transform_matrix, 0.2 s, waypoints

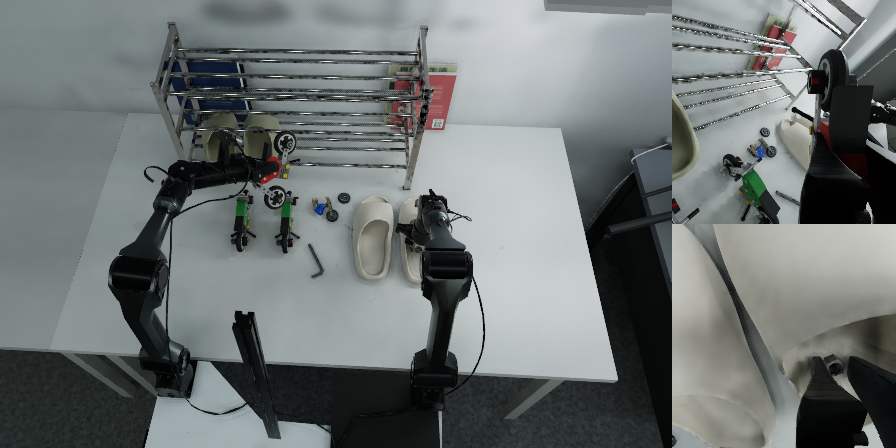R 364 -288 30, 0 0 -100, -33 -94 -1, 27. L 435 93 288, 47 -81 -35, -63 -58 52, 23. Camera -349 -123 1351, 51 4 -86, 6 -100 -1
right matrix: 0.945 -0.328 0.004 0.364 -0.328 -0.945 0.004 -0.288 0.002 -0.005 -1.000 0.030; gripper: 0.027
left matrix: 0.624 -0.627 0.467 0.435 0.020 -0.584 -0.811 0.093 0.781 0.516 -0.352 0.288; gripper: 0.023

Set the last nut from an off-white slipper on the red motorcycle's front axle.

right matrix: 0.947 -0.322 0.003 0.364 -0.322 -0.947 0.006 -0.287 0.000 -0.007 -1.000 0.021; gripper: 0.024
left matrix: 0.624 -0.626 0.469 0.435 0.022 -0.585 -0.811 0.093 0.781 0.516 -0.351 0.288; gripper: 0.000
